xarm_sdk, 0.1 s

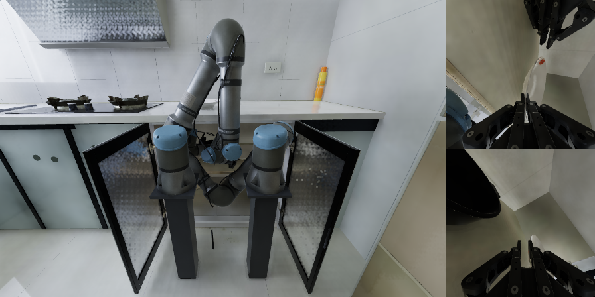R 522 -21 -292, 48 -87 -10, -37 -31 87, 20. L 369 -99 -303, 76 -51 -41, 42 -9 90, 5. Camera -559 -12 146, 93 0 -38, 0 -100 -1
right.set_servo_cartesian([521.9, -21.3, -292.1, 96.8, -28.4, 25.8])
right.set_gripper_position(192)
left.set_servo_cartesian([369.0, -99.3, -303.4, 114.3, 8.5, 59.6])
left.set_gripper_position(44)

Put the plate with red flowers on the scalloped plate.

right.set_servo_cartesian([521.8, -21.5, -291.9, 96.8, -28.3, 25.8])
right.set_gripper_position(193)
left.set_servo_cartesian([324.2, -88.1, -276.2, 124.5, 14.2, 61.1])
left.set_gripper_position(0)
